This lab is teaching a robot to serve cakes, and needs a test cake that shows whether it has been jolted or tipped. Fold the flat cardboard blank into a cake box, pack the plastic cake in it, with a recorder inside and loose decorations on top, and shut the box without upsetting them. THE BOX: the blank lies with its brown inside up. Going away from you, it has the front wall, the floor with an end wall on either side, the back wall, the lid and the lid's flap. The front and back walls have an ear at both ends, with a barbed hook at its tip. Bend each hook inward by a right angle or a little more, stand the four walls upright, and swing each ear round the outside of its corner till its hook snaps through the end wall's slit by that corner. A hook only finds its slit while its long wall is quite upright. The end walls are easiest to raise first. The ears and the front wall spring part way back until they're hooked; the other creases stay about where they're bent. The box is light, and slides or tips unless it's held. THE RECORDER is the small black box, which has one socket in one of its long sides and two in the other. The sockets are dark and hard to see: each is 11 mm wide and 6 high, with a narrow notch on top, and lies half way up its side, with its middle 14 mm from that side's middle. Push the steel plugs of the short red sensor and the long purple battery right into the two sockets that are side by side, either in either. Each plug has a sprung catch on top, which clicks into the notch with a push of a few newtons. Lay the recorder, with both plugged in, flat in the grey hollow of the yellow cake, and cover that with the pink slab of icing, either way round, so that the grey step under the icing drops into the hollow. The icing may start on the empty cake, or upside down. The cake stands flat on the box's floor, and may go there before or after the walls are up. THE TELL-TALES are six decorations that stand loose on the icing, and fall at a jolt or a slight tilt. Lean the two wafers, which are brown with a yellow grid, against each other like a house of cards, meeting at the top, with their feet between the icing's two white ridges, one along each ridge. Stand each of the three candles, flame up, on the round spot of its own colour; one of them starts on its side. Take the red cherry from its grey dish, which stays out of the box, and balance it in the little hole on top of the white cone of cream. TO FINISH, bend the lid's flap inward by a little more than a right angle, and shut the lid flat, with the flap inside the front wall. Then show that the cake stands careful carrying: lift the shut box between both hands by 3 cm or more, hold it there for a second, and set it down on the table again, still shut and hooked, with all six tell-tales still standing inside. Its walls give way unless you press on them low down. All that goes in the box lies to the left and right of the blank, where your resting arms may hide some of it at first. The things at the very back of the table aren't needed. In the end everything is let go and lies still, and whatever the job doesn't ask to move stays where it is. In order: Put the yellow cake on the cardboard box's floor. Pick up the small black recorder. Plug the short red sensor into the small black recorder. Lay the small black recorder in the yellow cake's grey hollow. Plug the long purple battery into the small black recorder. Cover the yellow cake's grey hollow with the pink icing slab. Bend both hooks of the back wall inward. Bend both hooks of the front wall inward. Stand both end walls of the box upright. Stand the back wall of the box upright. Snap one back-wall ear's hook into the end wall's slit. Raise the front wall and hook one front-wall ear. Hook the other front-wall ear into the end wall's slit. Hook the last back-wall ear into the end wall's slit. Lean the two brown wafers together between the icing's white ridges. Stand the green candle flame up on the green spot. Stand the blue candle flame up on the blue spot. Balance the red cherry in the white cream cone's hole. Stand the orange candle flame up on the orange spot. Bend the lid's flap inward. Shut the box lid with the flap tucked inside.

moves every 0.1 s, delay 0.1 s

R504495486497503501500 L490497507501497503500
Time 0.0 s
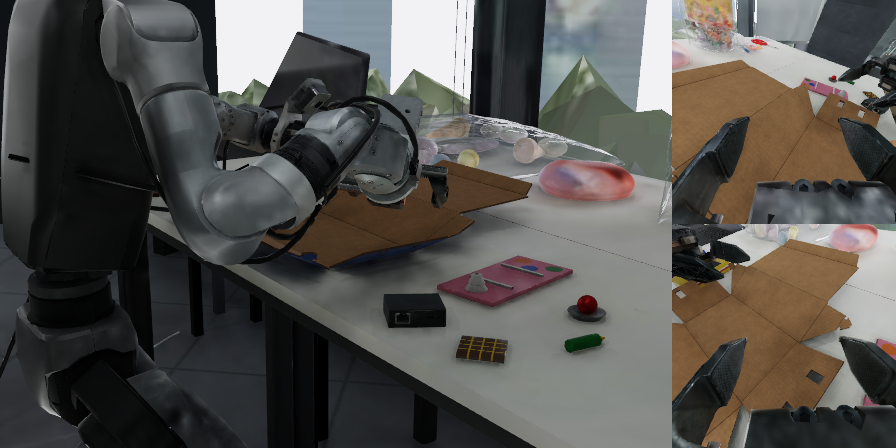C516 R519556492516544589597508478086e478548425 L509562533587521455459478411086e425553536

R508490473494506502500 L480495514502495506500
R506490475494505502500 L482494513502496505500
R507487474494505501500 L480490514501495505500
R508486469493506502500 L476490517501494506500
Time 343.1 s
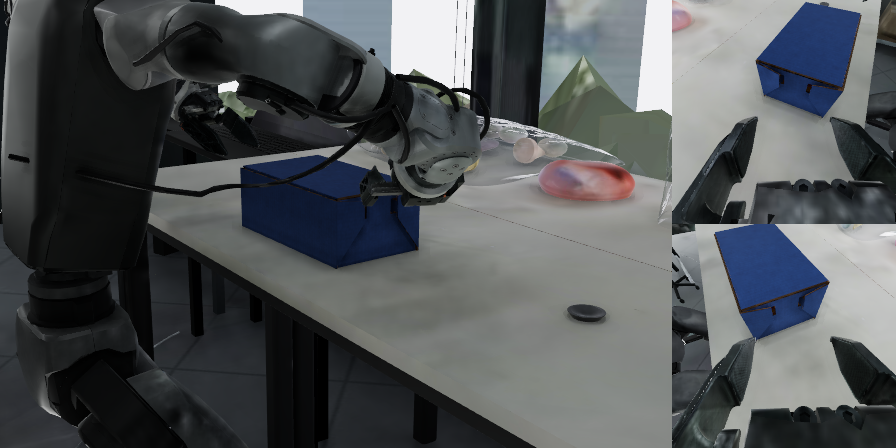C516 R518553479479552583597502523070e492515418 L468562552572554456450496414070e399511552

R502499499
R502499499
R502499499
R502499499
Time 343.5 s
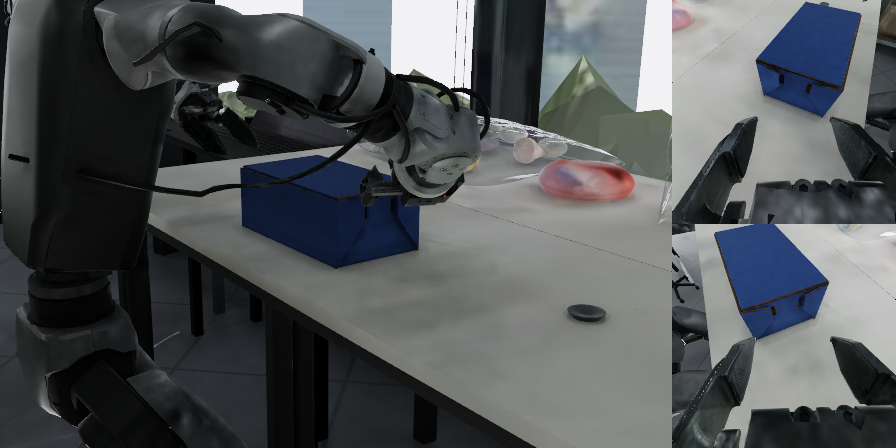C516 R518553479479552583597502523070e492515418 L468562552572554456450496414070e399511552

done
